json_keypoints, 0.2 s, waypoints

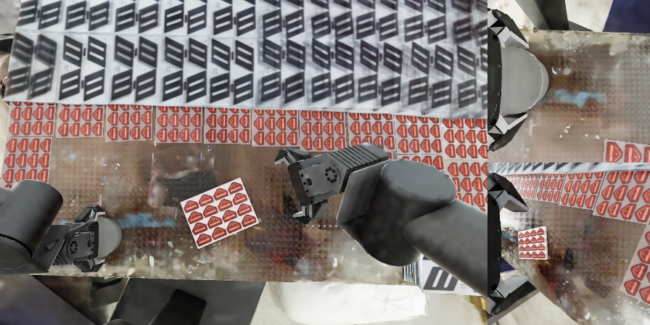R 346 -126 138, -23 27 -93, -76 -65 -1, 106. L 81 240 5, 0 0 -100, 91 42 0, 106. Camera 279 -51 756, 14 4 -99, 37 -93 1
{"right": {"points": [372.9, -159.4, 250.3, 393.9, -85.8, 138.5, 297.8, -167.0, 137.8]}, "left": {"points": [80.8, 240.0, 125.4, 137.7, 266.5, 5.3, 23.7, 213.7, 5.4]}}

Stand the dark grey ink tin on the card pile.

{"right": {"points": [373.2, -160.3, 249.9, 394.6, -86.4, 138.1, 297.8, -168.1, 137.4]}, "left": {"points": [81.2, 240.5, 123.5, 119.8, 258.2, 3.4, 42.1, 222.0, 3.7]}}
